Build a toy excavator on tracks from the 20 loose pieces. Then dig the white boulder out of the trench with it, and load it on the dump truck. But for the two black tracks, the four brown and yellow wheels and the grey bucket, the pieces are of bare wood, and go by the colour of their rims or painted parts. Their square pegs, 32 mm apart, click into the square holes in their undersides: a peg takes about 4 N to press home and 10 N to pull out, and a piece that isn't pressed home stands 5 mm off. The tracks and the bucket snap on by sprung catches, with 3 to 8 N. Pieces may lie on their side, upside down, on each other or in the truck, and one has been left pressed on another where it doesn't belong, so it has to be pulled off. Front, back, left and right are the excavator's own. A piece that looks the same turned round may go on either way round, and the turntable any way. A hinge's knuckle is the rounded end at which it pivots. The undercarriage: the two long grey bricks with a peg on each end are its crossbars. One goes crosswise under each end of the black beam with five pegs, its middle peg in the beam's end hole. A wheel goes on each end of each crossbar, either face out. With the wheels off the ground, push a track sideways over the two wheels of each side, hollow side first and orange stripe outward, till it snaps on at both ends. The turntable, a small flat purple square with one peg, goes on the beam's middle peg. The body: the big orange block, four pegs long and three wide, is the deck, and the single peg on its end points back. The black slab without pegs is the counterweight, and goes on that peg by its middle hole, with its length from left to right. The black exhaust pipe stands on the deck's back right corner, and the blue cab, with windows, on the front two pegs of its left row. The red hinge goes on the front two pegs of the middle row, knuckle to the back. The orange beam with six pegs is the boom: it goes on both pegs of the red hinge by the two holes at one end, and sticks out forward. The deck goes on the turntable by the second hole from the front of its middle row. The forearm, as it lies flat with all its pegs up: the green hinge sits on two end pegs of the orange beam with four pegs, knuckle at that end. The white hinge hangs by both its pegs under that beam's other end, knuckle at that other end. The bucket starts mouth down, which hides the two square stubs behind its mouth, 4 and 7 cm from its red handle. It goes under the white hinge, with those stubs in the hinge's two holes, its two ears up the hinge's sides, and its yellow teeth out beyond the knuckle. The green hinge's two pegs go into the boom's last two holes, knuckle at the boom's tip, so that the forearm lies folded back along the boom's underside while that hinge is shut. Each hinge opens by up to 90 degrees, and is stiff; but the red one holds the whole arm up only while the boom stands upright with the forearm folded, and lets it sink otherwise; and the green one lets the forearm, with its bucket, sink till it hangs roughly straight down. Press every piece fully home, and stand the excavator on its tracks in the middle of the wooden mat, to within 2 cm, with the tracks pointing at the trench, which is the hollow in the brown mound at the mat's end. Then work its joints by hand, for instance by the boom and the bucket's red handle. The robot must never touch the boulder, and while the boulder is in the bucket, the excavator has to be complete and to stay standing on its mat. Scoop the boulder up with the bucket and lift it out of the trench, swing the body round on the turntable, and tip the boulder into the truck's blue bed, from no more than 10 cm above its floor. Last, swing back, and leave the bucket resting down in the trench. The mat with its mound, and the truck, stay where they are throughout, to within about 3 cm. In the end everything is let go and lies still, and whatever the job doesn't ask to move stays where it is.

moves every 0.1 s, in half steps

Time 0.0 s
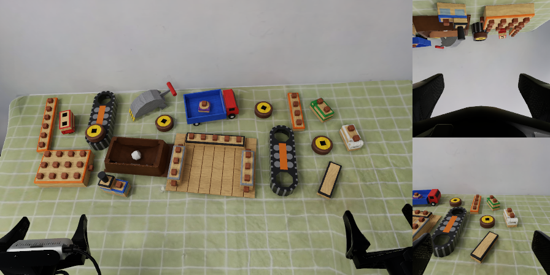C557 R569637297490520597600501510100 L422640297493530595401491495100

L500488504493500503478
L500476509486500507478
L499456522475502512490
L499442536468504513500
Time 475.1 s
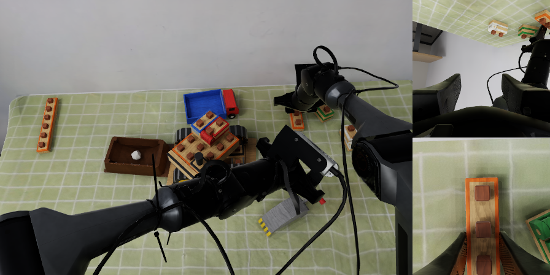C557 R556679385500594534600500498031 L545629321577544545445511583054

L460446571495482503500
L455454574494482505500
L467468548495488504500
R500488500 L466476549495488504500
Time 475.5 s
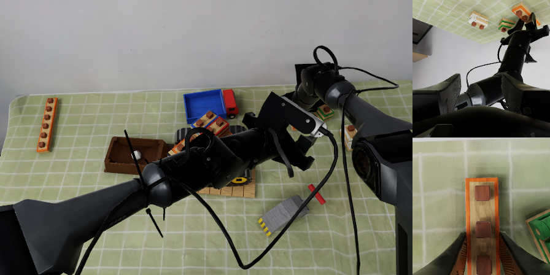C557 R556679385500594534600500498031 L539623332572547551438511578054

R500476500 L458480557495484504500
R500466500 L450480568496482506500
R500470500 L460486552495486504500
R499452503507500501490 L457496551496488506500
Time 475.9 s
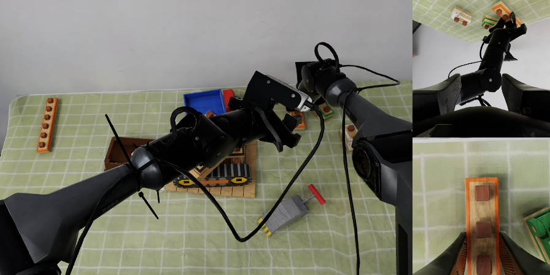C557 R556677385500594533600500498031 L532620341567549556432510572054

R498432505512500501490 L454502557494486507500
R499418507513500500490 L446504565494484507500
R499438503509500500490 L459504550495488504500
R499434503510500502490 L458508546494488505500
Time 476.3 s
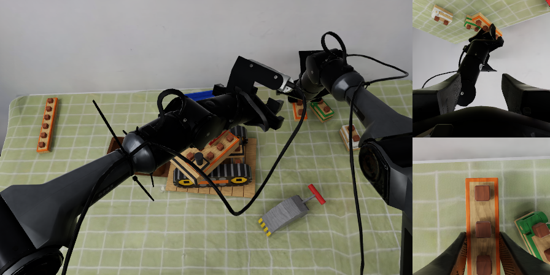C557 R556668386500592538600501498031 L525621350561552560426509567054

R497420504514500502490 L453510551494488507500
R498402505519500502490 L444512559493486508500
R498420505517500503490 L456508547494488505500
R498420501517500503490 L454510543494488505500
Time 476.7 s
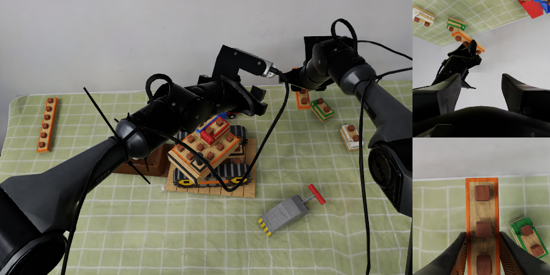C557 R556656387499589545600502498031 L517622358555555563422507562054

R497418499517500503490 L447514547494486505500
R498406496519500502490 L439516553494486507500
R498426496514500502490 L451514543494488505500
R484430490513492500490 L451514541494490505500
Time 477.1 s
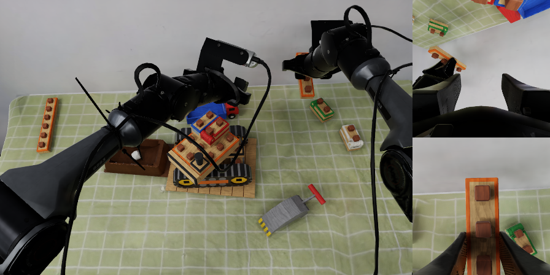C557 R556644387498585552600504499031 L509624365548558565417506556054

R470430483513486500490 L443516544494488505500
R459418479515482500490 L436518547492486506500
R466438483511486499490 L449514537494488505500
R457452478508480498490 L448516535494490505500
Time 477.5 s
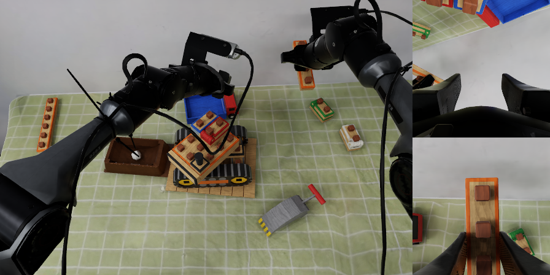C557 R552633385494582557600503506031 L500627372542561567414504551054

R448460474506476495490 L441518539494488505500
R437456470506470495490 L432522543494488505500
R451466475505478496490 L446516532493490503500
R451472475505478496490 L446518530493490503500
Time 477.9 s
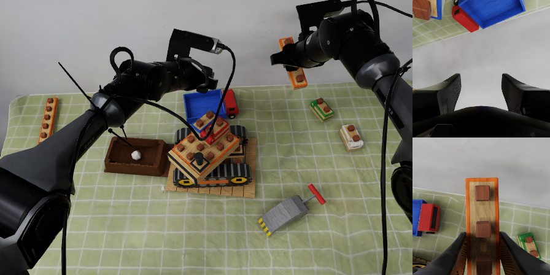C557 R543629382488581558598500520031 L490630378536564568411502545054

R447476472505476496490 L440518532493488503500
R438474467504470494490 L431524537493488503500
R454480473503478496490 L446518527493490503500
R452482472505476496490 L444518526493490503500
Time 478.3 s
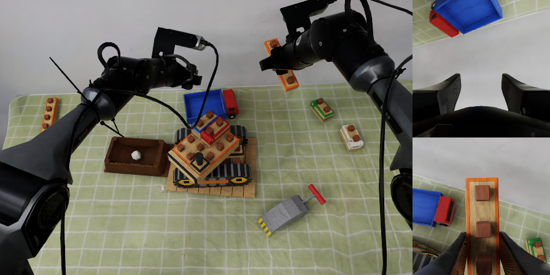C557 R536626378483580557594497533031 L481633383531566568408501540054

R448482469504474494490 L438520527493490503500
R442482465504470494490 L428524529493488503500
R455484475505478496490 L444518522493490503500
R453486471503478496490 L443518520492490502500
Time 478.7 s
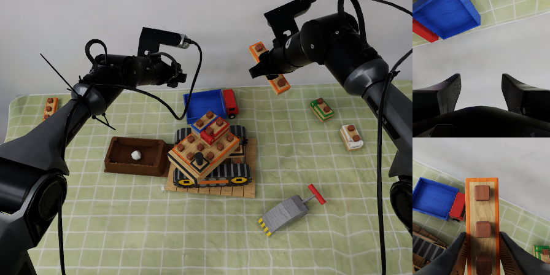C557 R528625375477580555589494545031 L471636387525569568406500535054

R449488466502476495490 L435520522492490502500
R443488463504470494490 L425524524492488502500
R457490469503478496490 L442518518494490501500
R456490468503476496490 L441518516492490502500
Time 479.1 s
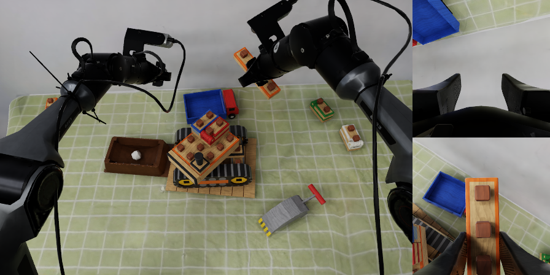C557 R521624371473581553582491557031 L460640391520571567404499529054

R453490465505474496490 L434520515492490502500
R446490459504470494490 L424524518492488502500
R459492468503478496490 L440518513494490501500
R458492467503478496490 L441520510493490499500
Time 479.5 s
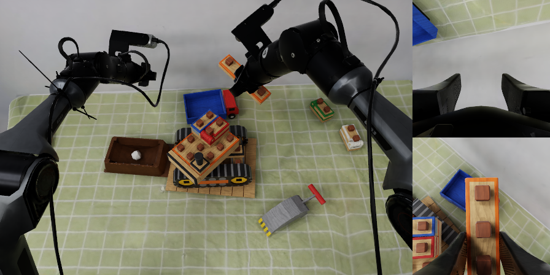C557 R514624366468581549573488567031 L449643393515573566403498524054

R456492463503476496490 L434520509491490500500
R451492457504470494490 L424524511491490500500
R462494465503478496490 L440518508494492501500
R461494463503478496490 L441518506493492499500
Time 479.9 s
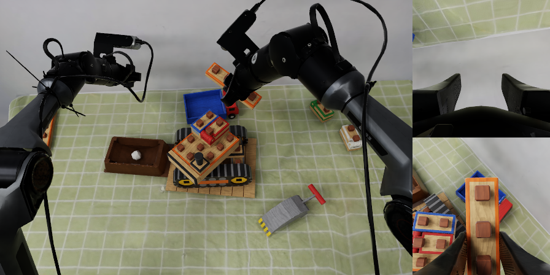C557 R508624361464581546563485576031 L439647395511576565402498519054

R457494460503474496490 L434520504491490500500
R450494455504470494490 L425524504491488500500
R463494462503478496490 L441518501493490499500
R462494460504478498490 L440518499493492499500
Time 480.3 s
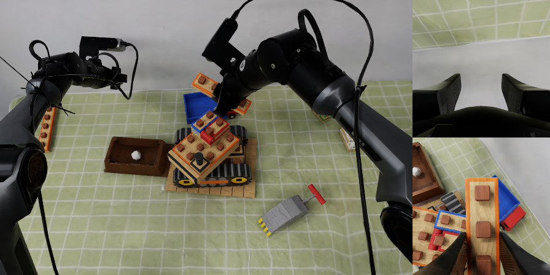C557 R501624356460582541551482584031 L428650396507578563401497513054

R460494457504474498490 L433518498493490499500
R454496453505470496490 L421524497491490500500
R465494463505478497490 L439518497493490499500
R464496460504478498490 L440518495492492497500
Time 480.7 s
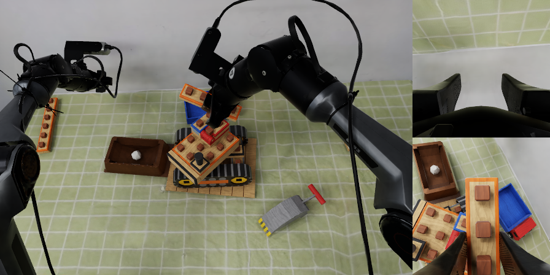C557 R496624351457582538540480589031 L418653396503579561400497509054

R462496456503476496490 L435520493492490497500
R457496451505470496490 L425522491492490497500
R466496461504478498490 L441518492494492496500
R466496461504476498490 L439518489494492496500
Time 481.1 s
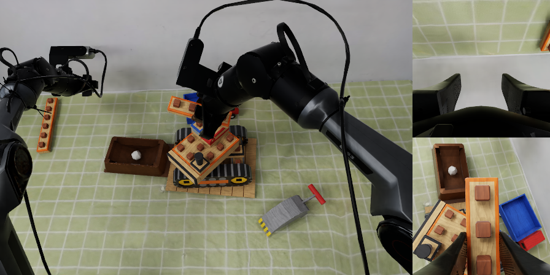C557 R490625345454583533526478594031 L406657394500581558400497504054

R465500454504474498490 L436520486492490497500
R460502448505470496490 L424522485492488497500
R470500459504478498490 L443516487494490496500
R469500457502478499490 L442518485494492496500
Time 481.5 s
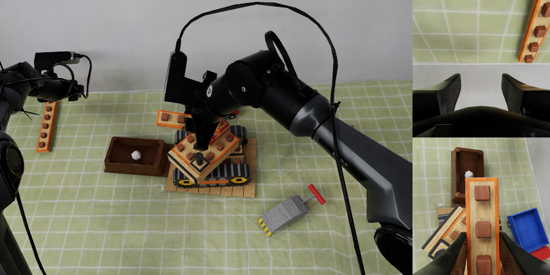C557 R484625339451583527512475596031 L395660392497583556400497498054

R467502453502476499490 L436520481494492496500
R464504446503470496490 L425524477491490495500
R471502456501478497490 L443516482494492496500
R472506454501476497490 L444516480494492496500
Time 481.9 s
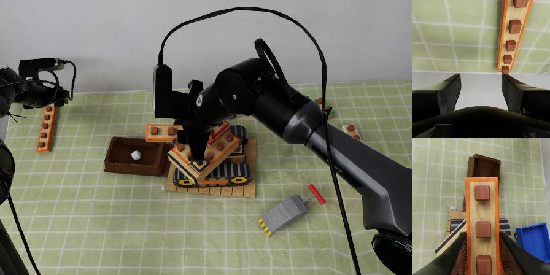C557 R480626333449583522499474596031 L385663389494585553400498493054

R469510453501474497490 L441518477493490494500
R464512446503470496490 L430522473493490494500
R473512455501478497490 L445518477495492494500
R469522448500474496490 L472510487496496495500
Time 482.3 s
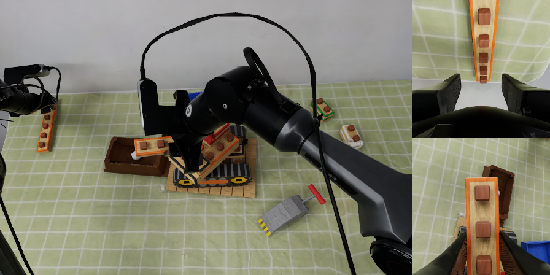C557 R475626327448583517485472595031 L375666386493586550401498489054

R462532438500466496490 L496502495
R468530446500470496490 L504498500
R465540439497468495490 L504498500
R464548437497468493490 L504498500
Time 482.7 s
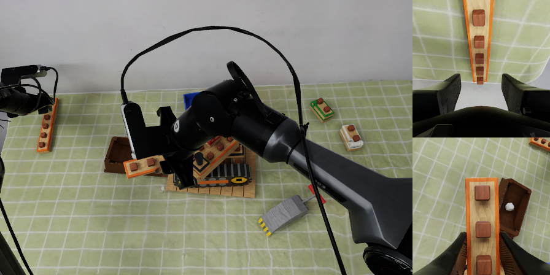C557 R470630319447584509469471590031 L374666386493586550401499489054

R469546444496470491490 L504500498
R473562446493474490490 L504502498
R478574453491476486490
R479582455490478487490
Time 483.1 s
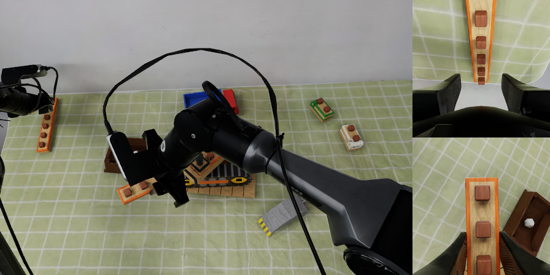C557 R465639312451587499454475585031 L374666386494587549401500489054

R487592467488484484490
R495594476485492483490
R500596482485496483490
R502568486488498488490
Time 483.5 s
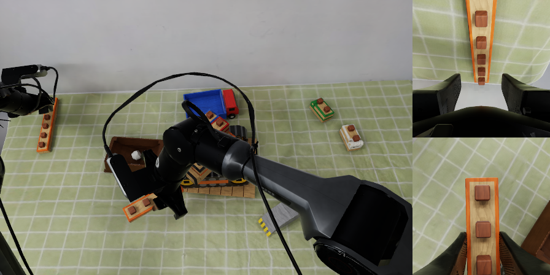C557 R464654310459591491448485584031 L374666386494587549401500489054

R504568485488498488490
R506574484487498486490
R508582483486500484490
R508570485487500486490
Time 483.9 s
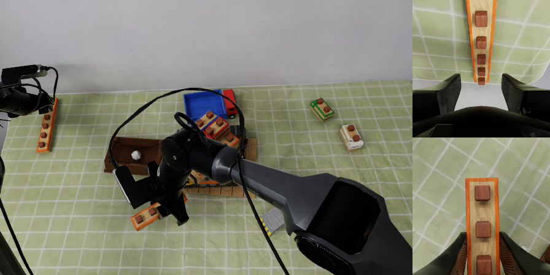C557 R465665308466593486447494585031 L374666386494587549401500489054

R507556486491500491490
R503546488495500494490
R504542489496500495490
R502540490496500495490
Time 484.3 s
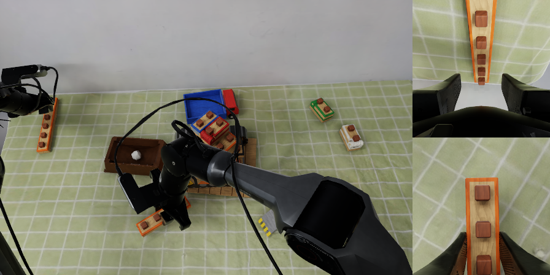C557 R467672307470594483447499585031 L374666386494587549401500489054

R500532491
R498526492
R497524493
R497524493
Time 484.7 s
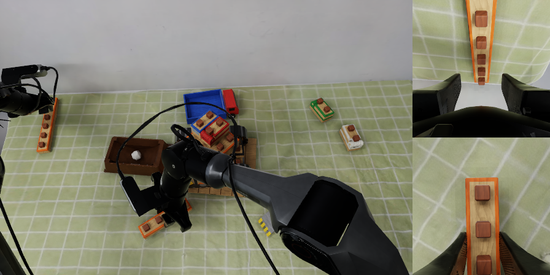C557 R467676307471594482447500585031 L374666386494587549401500489054

R499526494
R498526492
R498520492
R499514494
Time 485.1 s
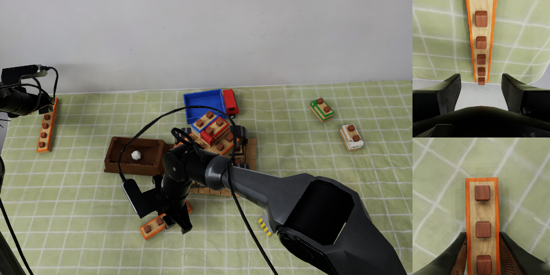C557 R467678307471594482447500585031 L374666386494587549401500489054

R499508494
R499508494
R498508492
R498508492
R499506494
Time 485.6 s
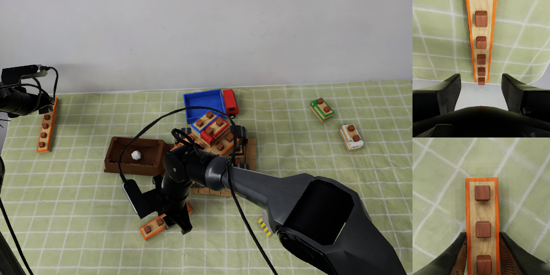C557 R467679307470594482447500585031 L374666386494587549401500489054

R499504494
R500504496
R500504496
R500504496
R500504496499500498516
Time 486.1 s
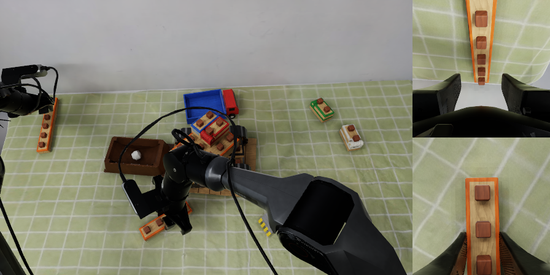C557 R467679307470594482447500585033 L374666386494587549401500489054

R500504496499500498516
R501502497499500498511
R502500504
R503498507
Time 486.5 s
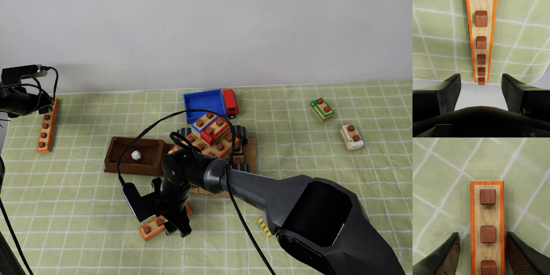C557 R466679305471594481447500584045 L374666386494587549401500489054

R503498505
R506478508
R512458512
R524432509
R534408502
R552394480502500504512
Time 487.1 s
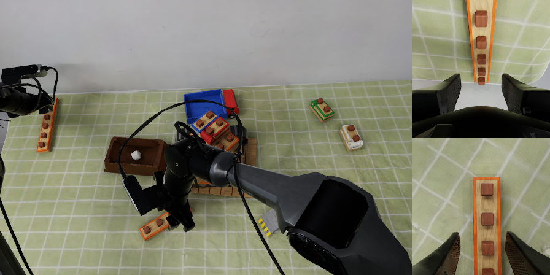C557 R470670306470594482447500585048 L374666386494587549401500489054

R570396456501500502512
R587406444500502500506
R593416443499506498500
R592434475499518498500
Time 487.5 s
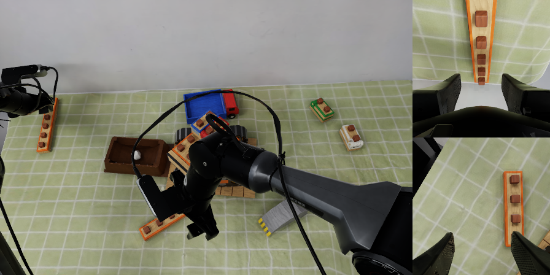C557 R482655298470594483449499586057 L374666386494587549401500489054

R588450505499528498500
R573466519499528498500
R568474532499532498500
R566476542499536498500
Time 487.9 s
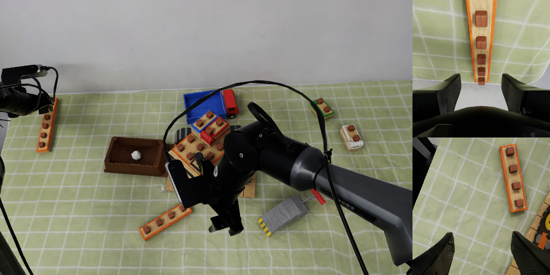C557 R494650302468594487464500593057 L374666386494587549401500489054

R550482536499528498500
R550484541499530498500
R557484546499536498500
R547486535499528498500
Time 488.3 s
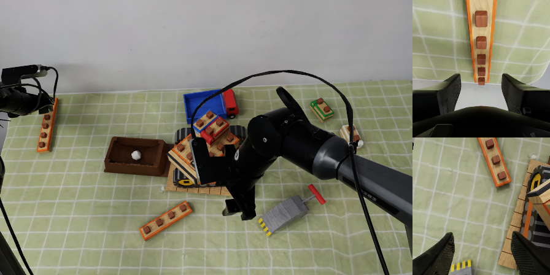C557 R502649309467594493482501598057 L374666386494587549401500489054

R549488539501532497500
R554488545501534497500
R546488536500528500500
R551488543500532500500
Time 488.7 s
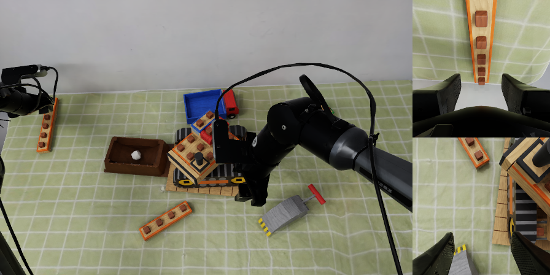C557 R510648316468595498499502600057 L374666386494587549401500489054

R555488547502536499500
R545488539502528499500
R550488541503530501500
R556486549503534501500
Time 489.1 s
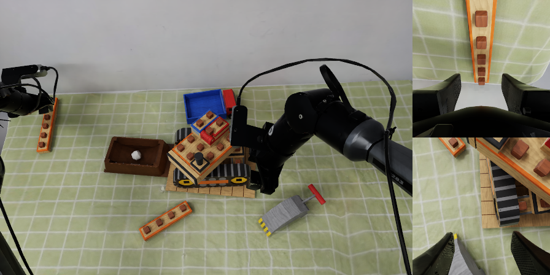C557 R518648322469595502516503599057 L374666386494587549401500489054

R545486541505530502500
R552486544504532500500
R559484550505536502500
R548486542505530502500
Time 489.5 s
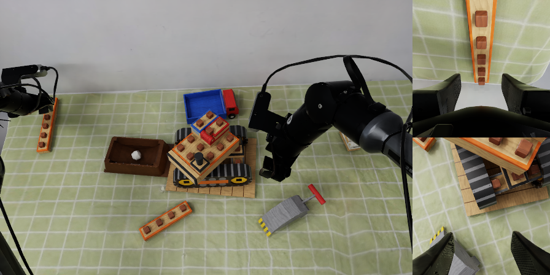C557 R527647328470595507534504594057 L374666386494587549401500489054

R552484546507532501500
R560482549507536501500
R551482543507530501500
R557482546507532501500
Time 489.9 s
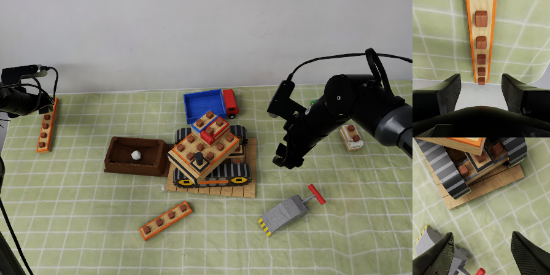C557 R535647334472595512550503587057 L374666386494587549401500489054

R563482550507534501500
R556484544507530501500
R561488545507532501500
R566492547504534500500
